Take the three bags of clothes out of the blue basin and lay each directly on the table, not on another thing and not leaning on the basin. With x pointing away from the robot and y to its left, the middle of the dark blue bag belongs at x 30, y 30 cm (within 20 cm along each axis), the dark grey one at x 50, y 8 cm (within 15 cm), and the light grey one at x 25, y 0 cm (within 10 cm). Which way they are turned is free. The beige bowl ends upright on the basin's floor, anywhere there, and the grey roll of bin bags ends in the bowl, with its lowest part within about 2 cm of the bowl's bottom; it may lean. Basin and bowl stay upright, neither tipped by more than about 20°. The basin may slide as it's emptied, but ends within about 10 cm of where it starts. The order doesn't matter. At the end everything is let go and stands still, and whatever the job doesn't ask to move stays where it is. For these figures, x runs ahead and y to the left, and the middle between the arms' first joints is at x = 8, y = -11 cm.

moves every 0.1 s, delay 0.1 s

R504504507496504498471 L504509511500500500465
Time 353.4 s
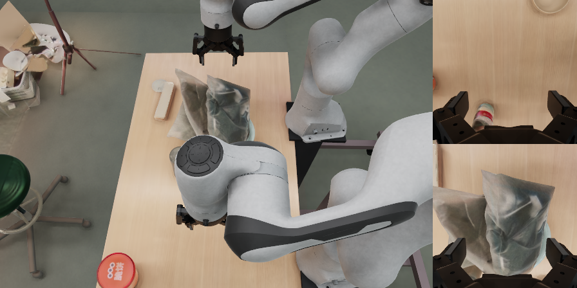C560 R504687435502600497600498494085e621602431 L499689311504600499600496496085e615602306

R508508514491508495471 L509518522500501499465
R510510517489510494474 L511522527500501499468
R511512517487511493483 L513529534500502498478
R510513514487510492492 L514533537500503497488
R510514512487509492500 L515536539500504496500
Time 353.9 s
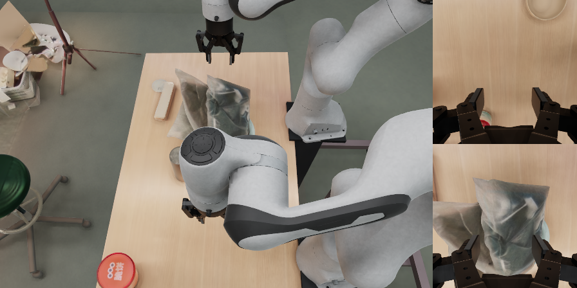C560 R506689440504599488599494484056e620602432 L502693317506600498600494493051e614602306

R508512508489507493500 L511531531500503497500
R507511508489507493500 L511533531500504496500
R507510507488508492500 L511534532501505495500
R507510508487509492500 L512537536501506494500
R505507508489507493500 L510532530500505495500
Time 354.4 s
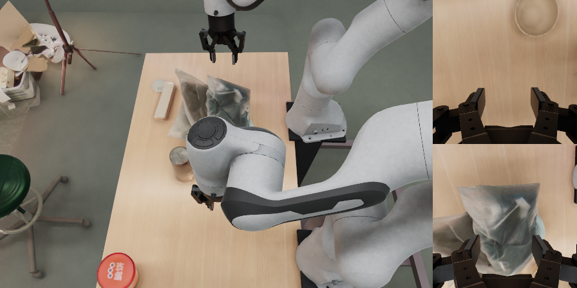C560 R509693443508597476595486474056e617601433 L507703328511599497598489486050e611600305

R505507508488507493500 L510534531500505495500
R505507507488507493500 L511535532500505495500
R505508508487508492500 L513539535500505494500
R504507507489506493500 L511534529500504495500
R504508507488507493500 L512536528500504495500
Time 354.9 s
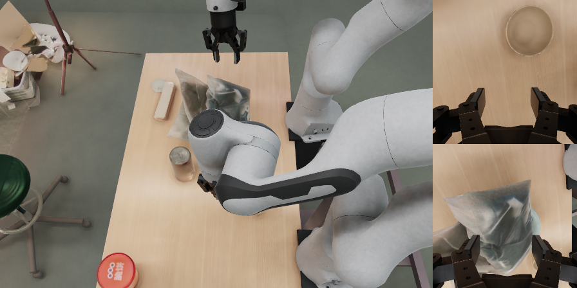C560 R511695446510593463591476466056e613599434 L511713339516599495596483477050e601597306

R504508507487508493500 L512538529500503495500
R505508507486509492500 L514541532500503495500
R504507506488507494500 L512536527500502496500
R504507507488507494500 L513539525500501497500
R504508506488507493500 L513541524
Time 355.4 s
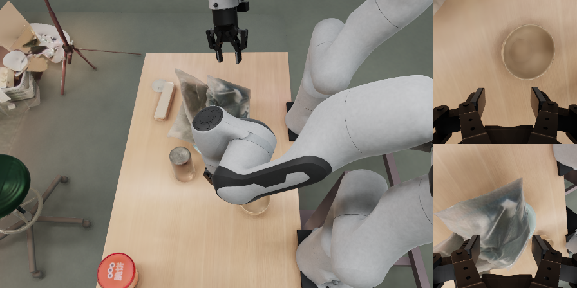C560 R513698449511586450584465459056e607597436 L515726349521598493593478471050e589595310

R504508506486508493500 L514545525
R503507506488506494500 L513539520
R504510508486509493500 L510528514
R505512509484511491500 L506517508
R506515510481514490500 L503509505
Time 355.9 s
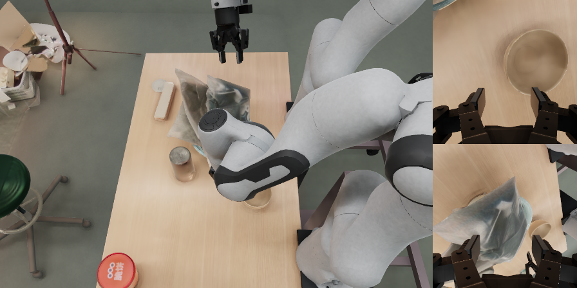C560 R515701451511579439578455455056e602596438 L518736354521597492593477471050e579594314

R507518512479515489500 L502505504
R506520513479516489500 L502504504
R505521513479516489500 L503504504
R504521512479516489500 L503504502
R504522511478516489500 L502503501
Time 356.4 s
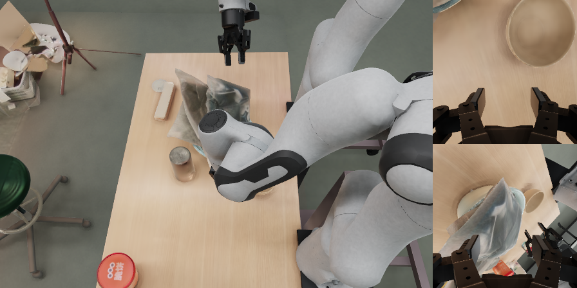C560 R518706454504562422562437453056e589595443 L518737355522597493593477472050e578594314

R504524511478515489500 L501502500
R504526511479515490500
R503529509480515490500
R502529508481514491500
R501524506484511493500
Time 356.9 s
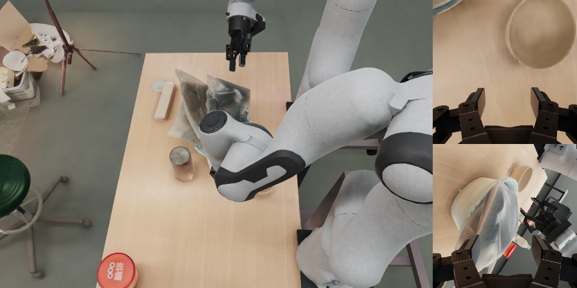C560 R520714456492542410543420459056e571597449 L519738356522597493593477472050e577594315

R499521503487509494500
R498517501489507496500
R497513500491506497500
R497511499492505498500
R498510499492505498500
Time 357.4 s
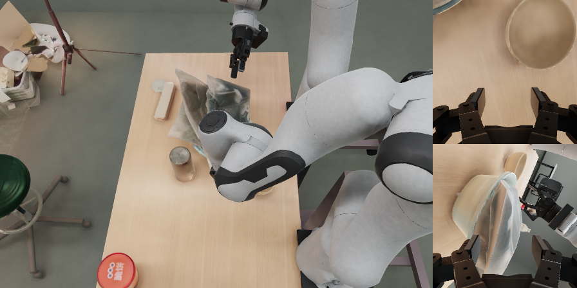C560 R521721456485531406533412466056e557602455 L519738356522597493593477472050e577594315

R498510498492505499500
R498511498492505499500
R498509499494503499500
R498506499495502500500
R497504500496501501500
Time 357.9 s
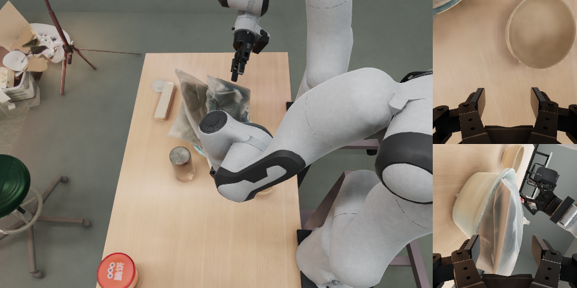C560 R521724455481526405528409469056e552605457 L519738356522597493593477472050e577594315

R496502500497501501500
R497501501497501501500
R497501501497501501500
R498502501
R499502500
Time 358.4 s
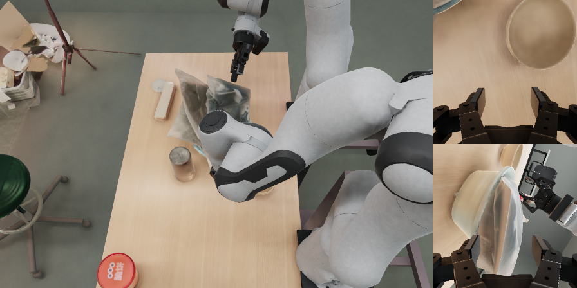C560 R520724455480524405528409471056e551606458 L519738356522597493593477472050e577594315

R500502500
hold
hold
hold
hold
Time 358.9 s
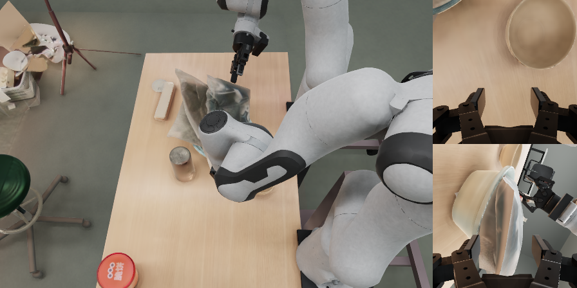C560 R520725455480523405529408472056e549607459 L519738356522597493593477472050e577594315

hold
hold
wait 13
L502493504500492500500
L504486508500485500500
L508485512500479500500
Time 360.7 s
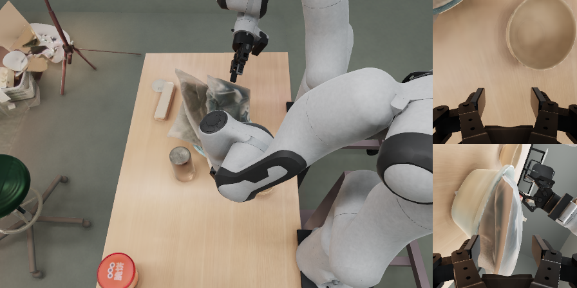C560 R520724455480523405529409472056e549607459 L519737356522597494594478475050e578594315

L511486514499476500500
L514491515499475499500
L515496514499476498500
L514499511499481498500
L511502508499485498500
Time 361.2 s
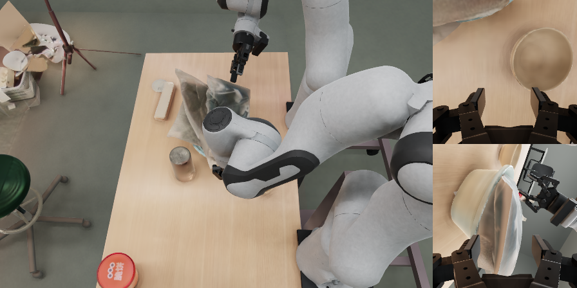C560 R520724455479523405529408472056e549607459 L521734361522598501598478502050e582594314

L508505506499487499500
L506507506500488500500
L505508506500488500500
L506510507500489500500
L505509506500491500500
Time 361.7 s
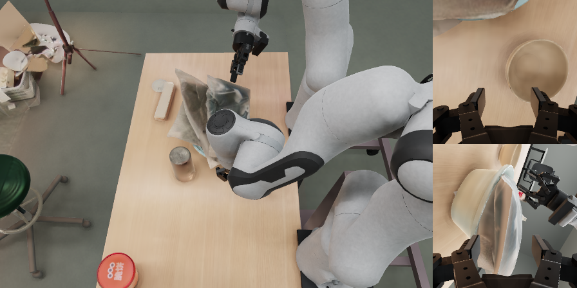C560 R520724455479523405528408472056e550607459 L524736363522597504596478518050e583594314

L503507506500494500500
L502505505500496499500
L501504505
L501504505
L501504505
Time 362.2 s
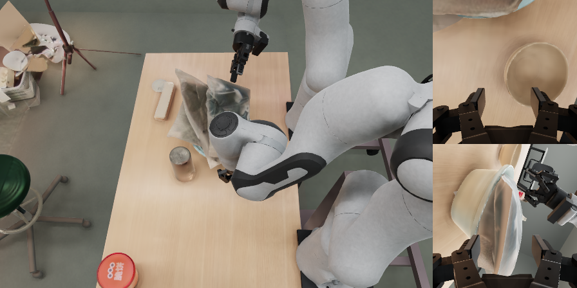C560 R520724455479523405528408472056e550607459 L524737363522598505595478522050e582594314

L501504505
L500503504
L499501503
L498499502
L498498502
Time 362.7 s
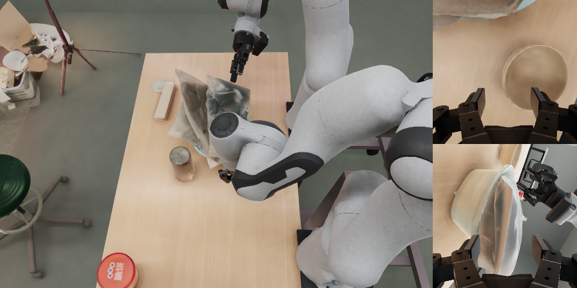C560 R520724455479523405528408472056e550607459 L525738364522597505595477523050e581594315

L498498501
hold
hold
hold
hold
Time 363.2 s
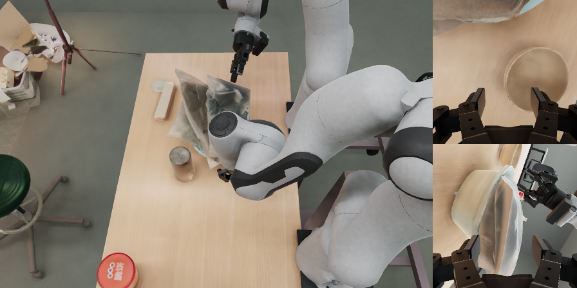C560 R520724455479523405528408472056e550607459 L524738364522597506594477524050e580594315

hold
R498502493 L504512500
R497504486501499501500 L507523501
R495505480 L508533501
R493505476501499502500 L510540501499501500500
R490505474500500503500 L509537500
R488505474500500504500 L508532501
R488506474500501504500 L505522501
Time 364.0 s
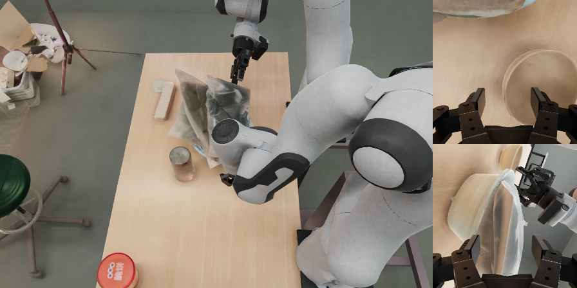C560 R520726449482524405529408472056e550606457 L527748365523597505594476524050e571595319

R489507475501501504500 L503513501
R489507474501501504500 L501506501
R489507472501501505500 L499502502
R489505476500501504500 L499501502501502502500
R490504481500501504500 L499500502501502502500
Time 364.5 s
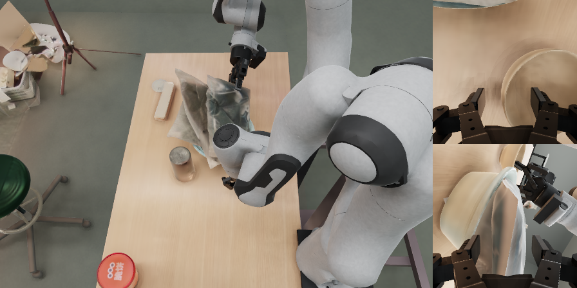C560 R518728440482524405530409471056e550605454 L528752364524597504594476524050e565596322

R492503489500501504460 L500500501501502502460
R492502494500502503460 L500501500501501501460
R493501497500502503460 L500501498500501501460
R493501498500502503460 L500501497500500500463
R493501498500502503465 L500501496500500500473
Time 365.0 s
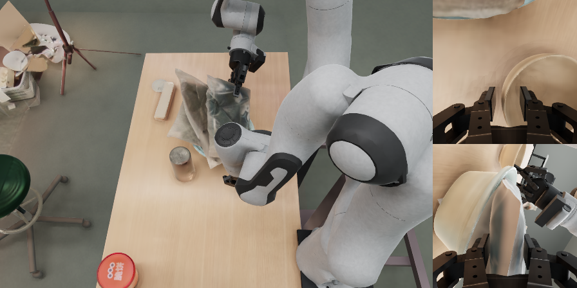C560 R518729437483524405531409471031e550605453 L528752366522597505595477523022e565596322

R493500497500502503473 L500500497500500500482
R494500497500501503476 L500500498500500500493
R495500498500501502476 L500500499500500500495
R496499499500501501476 L500500499500500500495
R498499500 L500500499500500500495
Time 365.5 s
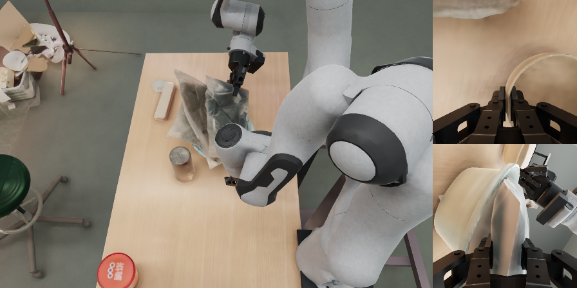C560 R516729437481524405533410471024e550605453 L528752365522597505595477522005e565596322

hold
hold
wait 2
R500490501 L499486498
R501481501 L498472497
R500470500 L493454487
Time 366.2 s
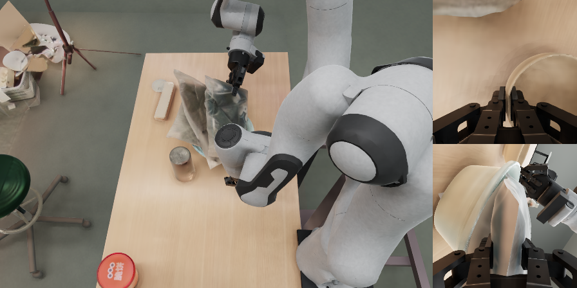C560 R515729437480524405534411470023e551604453 L528752365522597505595477522005e567596321

R501460499499500497490 L489438476
R501453494499500495490 L486429463
R500448490500500494490 L485426451
R496448479500500493490 L490430442
R493450469500500492490 L495435437
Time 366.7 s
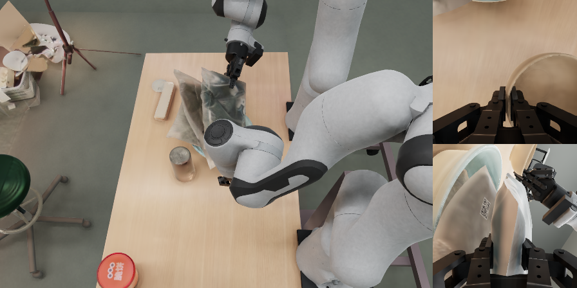C560 R512714435479524405531409471023e566598448 L521732354523597506594476523005e588595312

R492464459500499491490 L501445442
R491478452500499491490 L505454448
R489489449500500491490 L507461453
R492496459500501492490 L508470464
R493500460500501492490 L509472464
